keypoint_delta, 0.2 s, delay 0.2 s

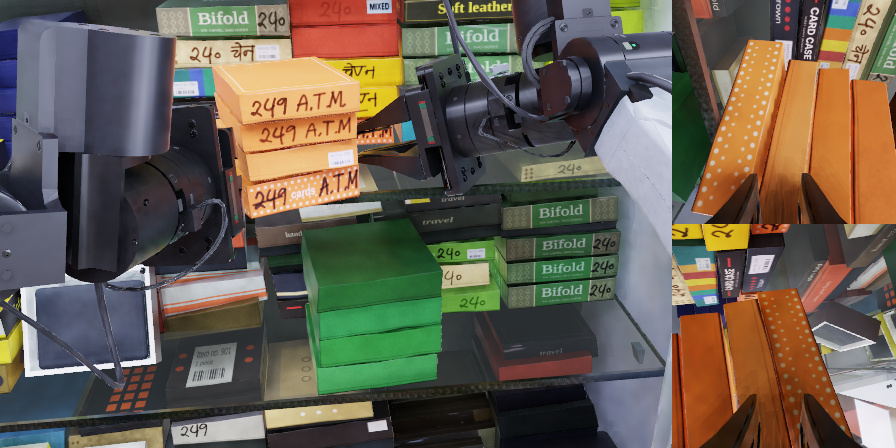R 19 177 592, -85 27 44, 23 96 -14, 21. L -91 171 516, 20 16 97, -6 -98 18, 21. Camera 422, -1 39 92, 100 3 0

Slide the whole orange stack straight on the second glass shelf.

R524499454508482519505492519 L512498455500493501498502501
